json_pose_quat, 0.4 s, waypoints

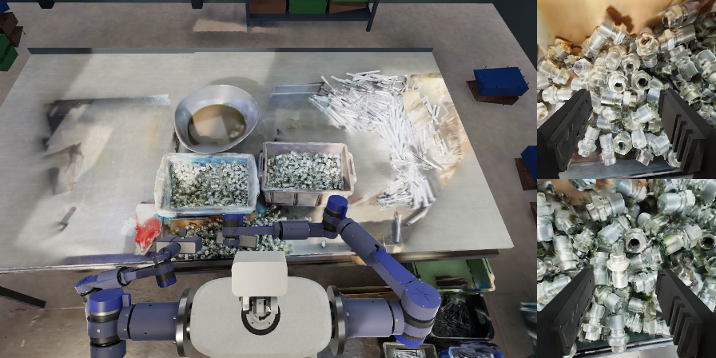R 354 85 88, 40 -5 -91, -14 -99 -1, 36. L 348 297 93, 53 -7 -85, -5 -100 6, 40. Camera -125 -7 1334, 52 -2 -85, -2 -100 1
{"right": {"position": [0.354, 0.085, 0.088], "rotation": [0.011, 0.976, -0.067, 0.207], "gripper": 0.036}, "left": {"position": [0.348, 0.297, 0.093], "rotation": [0.035, 0.960, -0.015, 0.276], "gripper": 0.040}}

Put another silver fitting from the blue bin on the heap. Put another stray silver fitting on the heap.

{"right": {"position": [0.348, -0.008, 0.098], "rotation": [0.012, 0.978, -0.070, 0.195], "gripper": 0.041}, "left": {"position": [0.404, 0.288, 0.181], "rotation": [0.050, 0.944, -0.045, 0.323], "gripper": 0.024}}
